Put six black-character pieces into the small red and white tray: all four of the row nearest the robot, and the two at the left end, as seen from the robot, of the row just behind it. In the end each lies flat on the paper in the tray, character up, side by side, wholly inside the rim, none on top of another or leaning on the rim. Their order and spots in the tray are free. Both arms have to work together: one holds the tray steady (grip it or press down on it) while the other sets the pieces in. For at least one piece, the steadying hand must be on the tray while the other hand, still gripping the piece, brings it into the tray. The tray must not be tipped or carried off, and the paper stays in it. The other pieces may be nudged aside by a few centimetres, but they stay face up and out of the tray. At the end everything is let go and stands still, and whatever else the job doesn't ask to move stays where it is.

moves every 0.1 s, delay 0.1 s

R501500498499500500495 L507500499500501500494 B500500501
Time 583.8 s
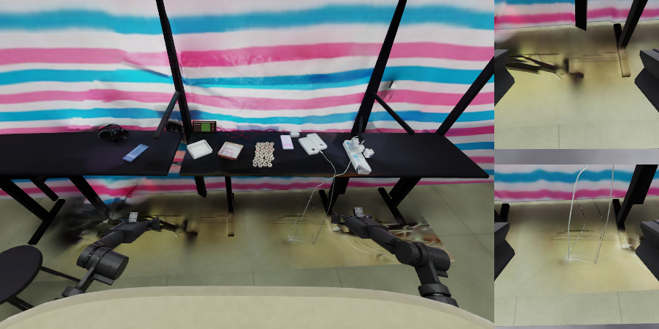C544 R601695372496566575600502503078e608641236 L396701365496569572600504501077e395641231 E500545

R502501495498500500495 L513498498501503500495
R501502491496499499493 L526498495502505500490
R499503487494498499500 L536498492502507500494
R498503481492497499493 L551499489501509499491
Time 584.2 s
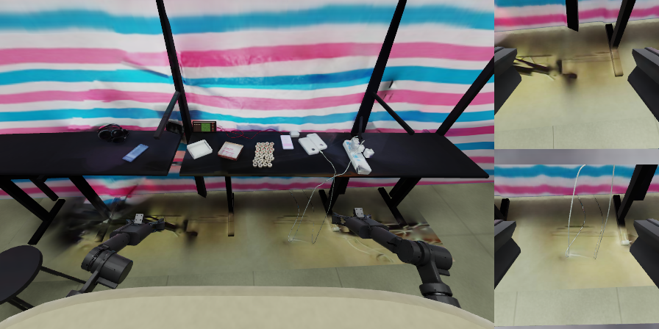C544 R600696369496569572600501505071e608641236 L406701363502568573600504494067e398641229 E500545

R499504477491497498495 L561499487502510499495
R498505472490497498494 L567499485502512499492
R498506468488496498500 L568500484502513498495
R497506464487495498494 L568500484502514498491
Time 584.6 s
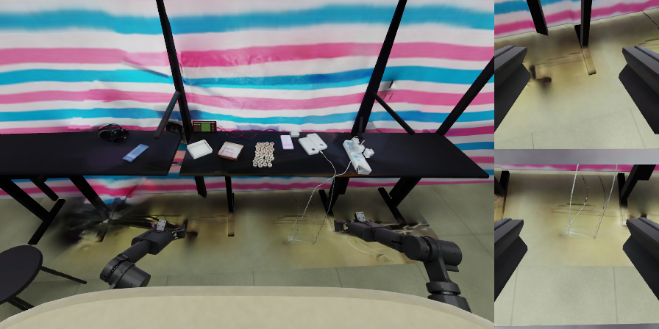C544 R600697358495579560600499510065e610640236 L434701358516566573597501478058e404641226 E500545

R496506461487495498495 L568500484503515498494
R496505461487495497493 L568498485503516498491e497501504
R496505461487495497500 L569497486503516498495e496501509
R497505460486495497494 L568499485503516498491
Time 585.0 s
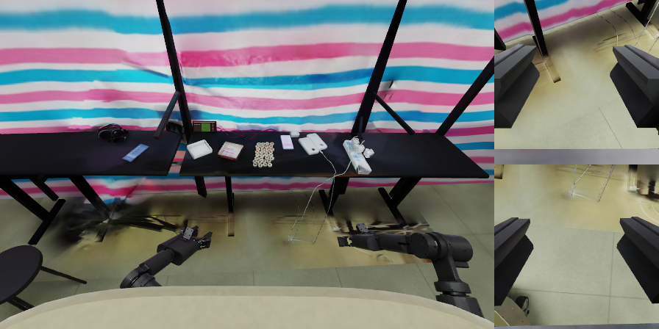C544 R599699342495590544598497518057e614640237 L464701350535563570590499456047e406642226 E500545

R497506459486495498500 L568498485503516498495
R497505460486495498493 L568498485503516498491
R497505460487495497500e512497506 L568498485503515498495
R497505464488496497494e512497506 L568498485503514498491
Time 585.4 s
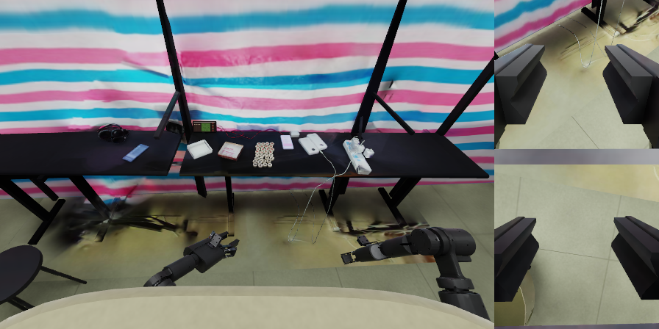C544 R597702323497597522597497526049e617639239 L497701343553559561576499435036e409642234 E500545

R499505466488496498500 L568497485503514498495
R498504471489496498494 L566497486503512498491e520497524
R498504475490496498495 L565497487503511498495
R498503480492497499493 L554498490503510499491
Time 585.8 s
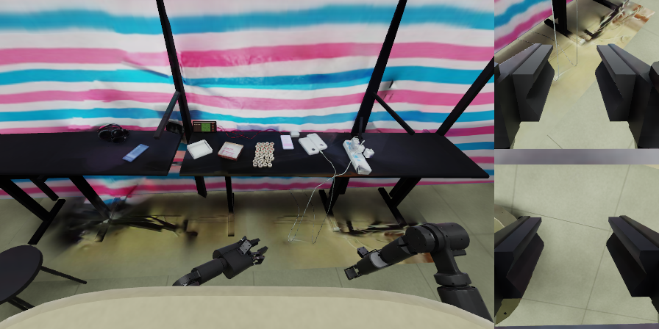C544 R597703312499600507595498531042e619638242 L525701337565555552563499422025e418640242 E500545

R498502484493498499500 L544498492502508499495
R499502489495499499494e507497507 L529498494501505499491
R499501493497499500500e509497505 L518497497501503499495
R500500496 L507499499
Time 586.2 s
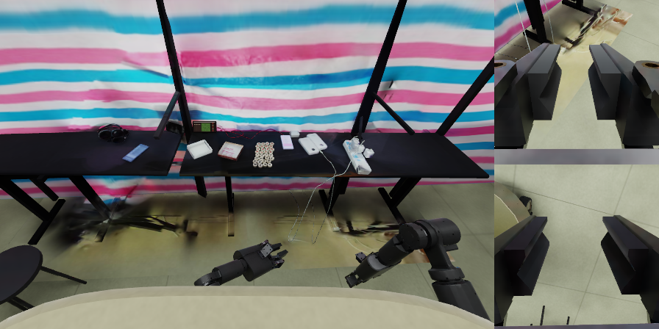C544 R597704308500600502594499533036e620638244 L536701334569554548558499419016e424639246 E500545

hold
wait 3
B505501502
B510501503
B515502504
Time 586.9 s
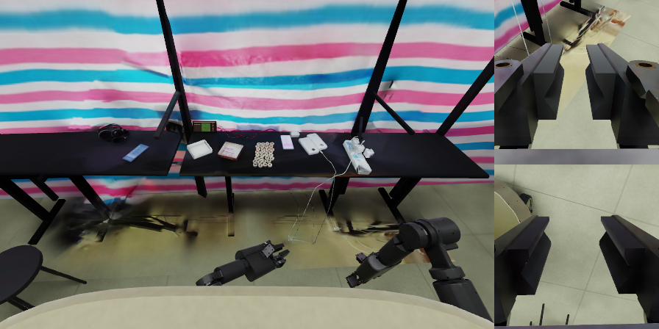C544 R596704308500600501594500533035e621637246 L536700335569554548558499418016e424639247 E500545

B518502505
B519502505
B519502505
B519503505
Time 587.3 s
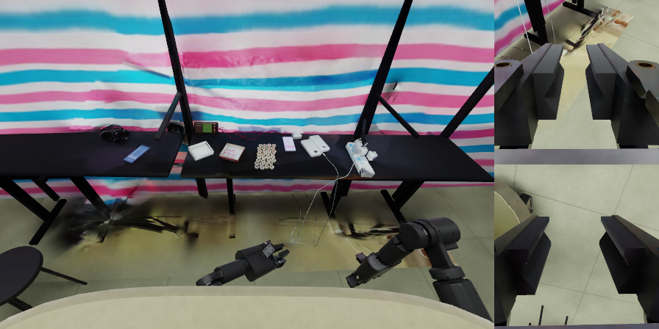C545 R595703311500600501595500532035e619637247 L535700338570554547557499418016e422638252 E500545

B519503505
B519503505
B519503505
B519502505
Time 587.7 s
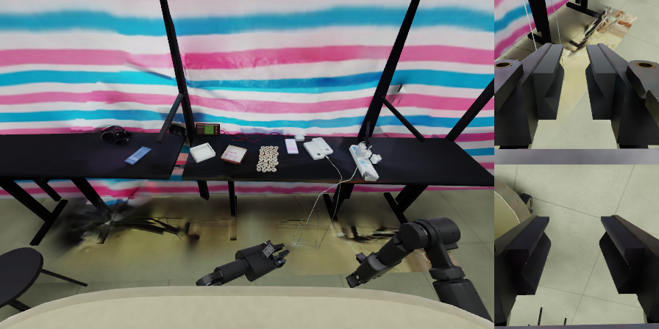C545 R596702306500600501595500531035e619635242 L536698334570554547556499417016e423636248 E500545

B519502505
B519502505
B519503505
B519503505
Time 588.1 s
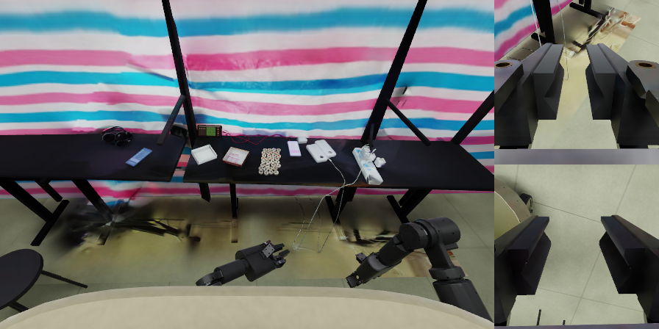C544 R597703312500600501595500532035e620636248 L537699339570554547557499418016e424638253 E500545

B519503505
B519503505
B519502505
B519502505
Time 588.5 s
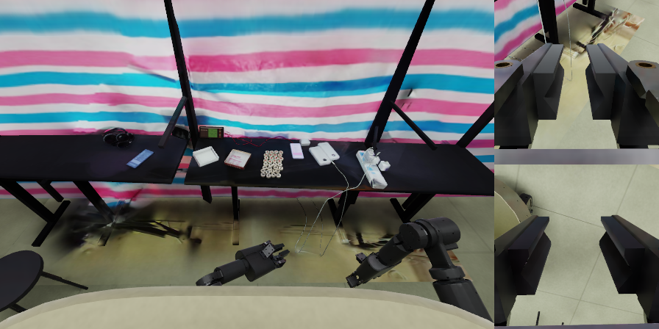C545 R594704310500600501595500532035e618638246 L535701337570554547557499418016e422639251 E500545

B519502505
B519503505
B519503505
B519503505
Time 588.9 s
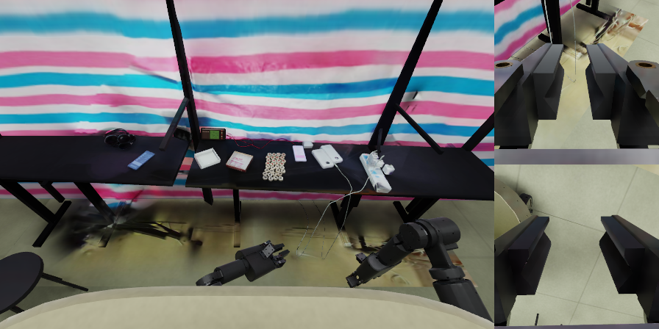C545 R594709308500600501595500531035e617643244 L535706336570554547556499417016e421644250 E500545

B519503505
B519503505
B519502505
B519502505
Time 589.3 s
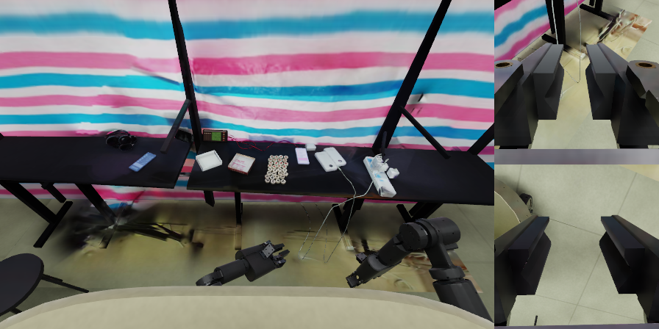C545 R594704312500600501595500532035e618638248 L535701339570554547557499418016e421639253 E500545

B519502505
B519503505
B519503505
B519503505
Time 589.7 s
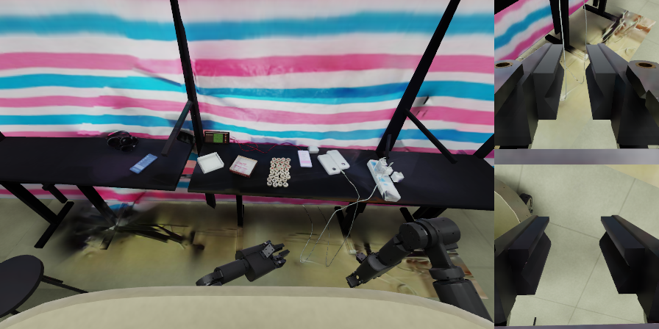C545 R593703310500600501595500531035e616636246 L534699338570554547556499417016e420637252 E500545

B519503505
B519502505
B519502505
B519502505
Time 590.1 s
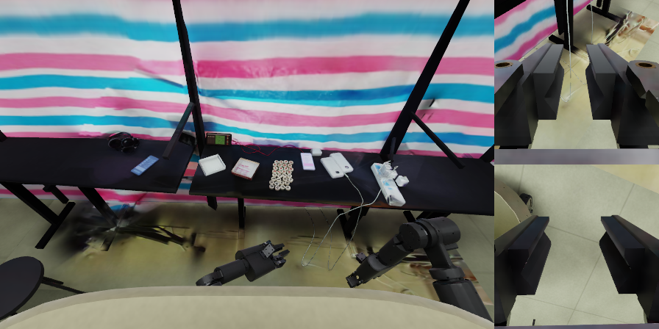C545 R594700313500600501595500531035e617634249 L534697341570554547556499417016e421635255 E500545

B519503505
B519503505
B519503505
B519502505
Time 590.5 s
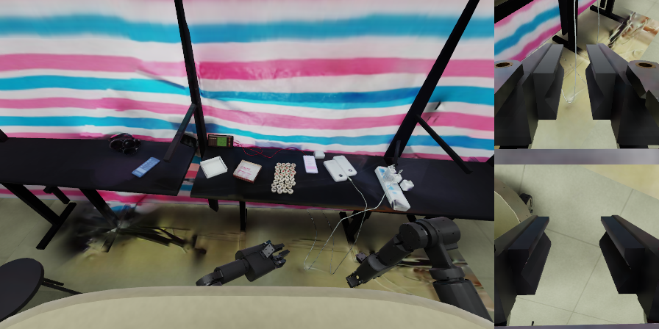C545 R596702309500600501595500532035e619636246 L536699337570554547557499418016e423637250 E500545

B519502505
B519502505
B519503505
B519503505
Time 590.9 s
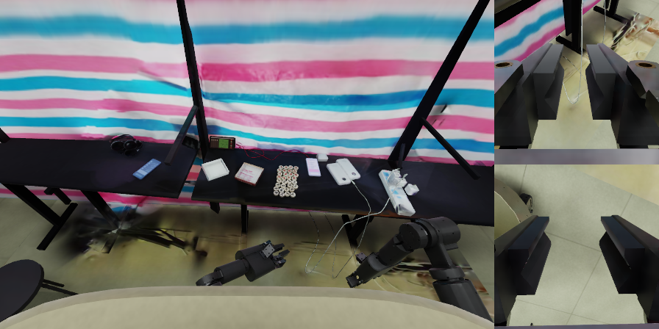C545 R594702309500600501595500531035e616635245 L534698337570554547556499417016e420637252 E500545

B519503505
B519503505
B519502505
B519502505
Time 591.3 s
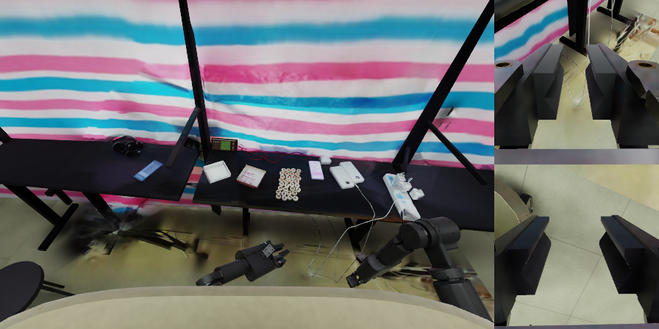C544 R592698314500600501595500530035e615632250 L533695343571554546555499417016e419633258 E500545

B519502505
B519503505
B519503505
B519503505
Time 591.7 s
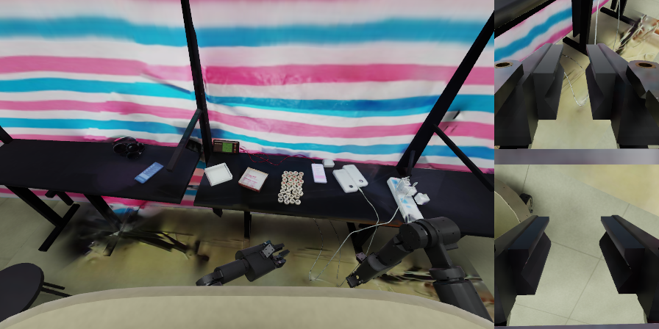C544 R597701313500600501594500533035e621635250 L537698340569554548557499418016e425636252 E500545

B519502506
B519502505
B519502505
B519503505
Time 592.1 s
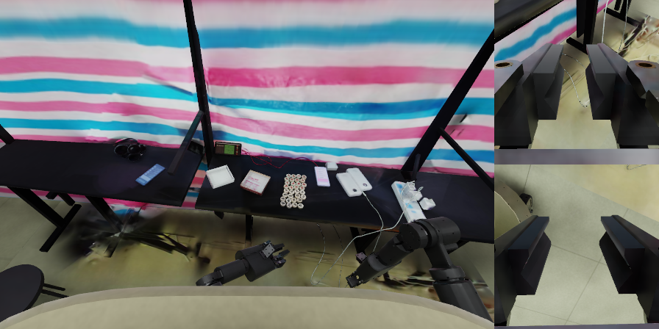C544 R593700312500600501595500532035e617634248 L534697340570554547557499418016e421635253 E500545

B519503505
B519503505
B519502505
B519502505
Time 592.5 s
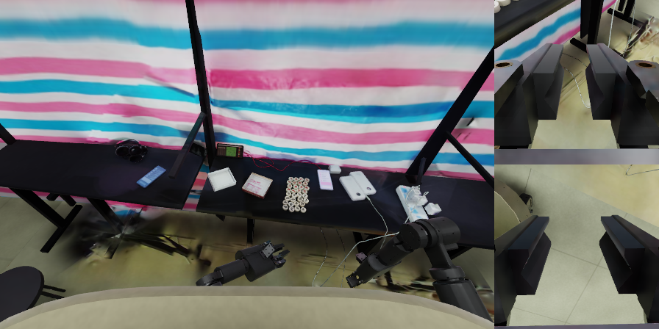C545 R594703308500600501595500532035e618637244 L535700335570554547557499418016e422638248 E500545

B519502505
B519503505
B519503505
B519503505
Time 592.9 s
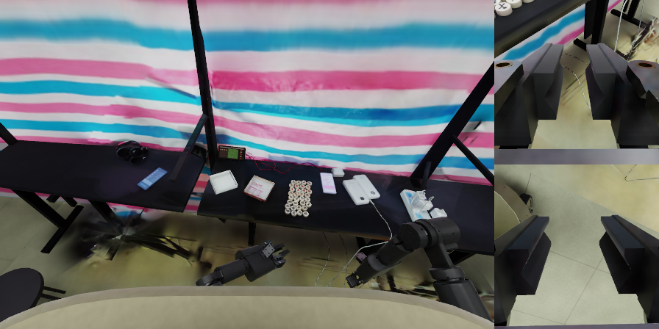C546 R592704308500600501595500533035e616638245 L532701335570554548557499418016e420639248 E500545

B519502505
B519502505
B519502505
B519502505
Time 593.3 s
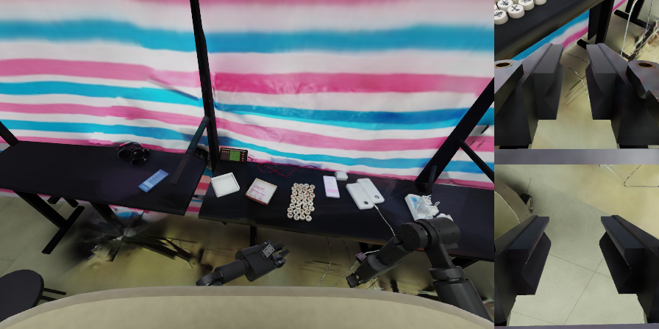C545 R594702311500600501595500532035e617636247 L534699338570554547557499418016e421637252 E500545

B519503505
B519503505
B519503505
B519502505
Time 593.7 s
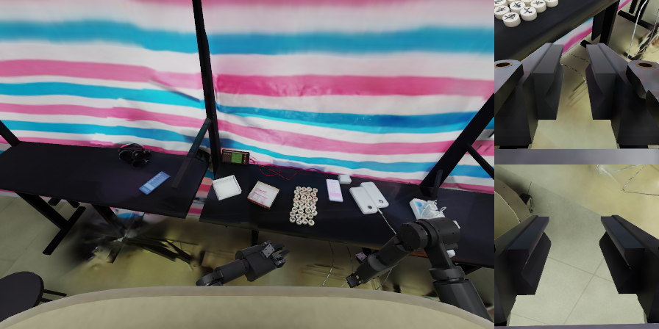C544 R595699313500600501595500532035e619633249 L535696340570554547557499418016e422634253 E500545

B519502505
B519502505
B519503505
B519503505
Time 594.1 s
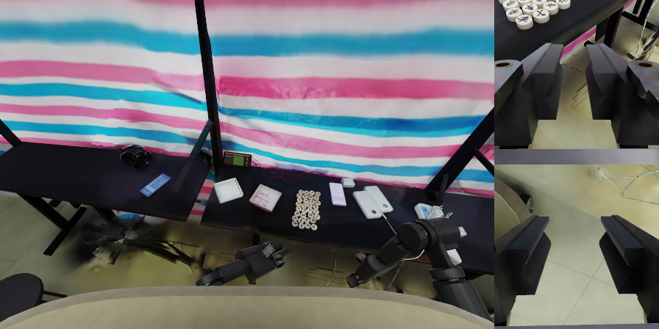C545 R594702309500600501595500533035e618635246 L534698336570554548557499418016e422636249 E500545

B519503505
B519502505
B519502505
B519502505
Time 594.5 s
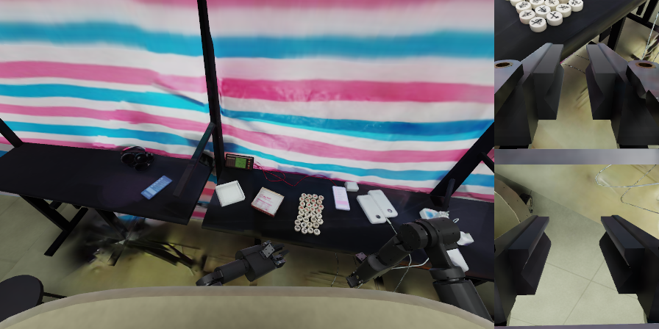C545 R593703314500600501595500532035e617636250 L534699341570554547557499418016e421637255 E500545

B519502505
B519503505
B519503505
B519503505
